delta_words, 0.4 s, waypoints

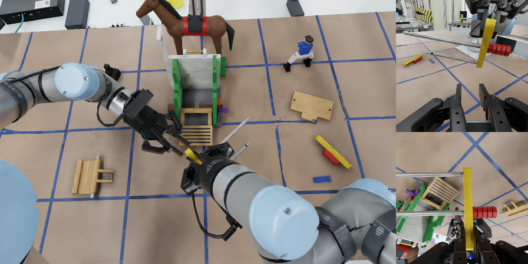R -38 555 179, -42 75 52, -73 7 -68, 13. L -75 637 236, 79 30 -54, -55 -5 -84, 29. Camera 791, -5 91 40, 100 5 0

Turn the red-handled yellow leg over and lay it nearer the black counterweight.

R right 0 close 13 L right 22 up 31 near 36 tipaway 1 cw 14 tipright 9 open 1
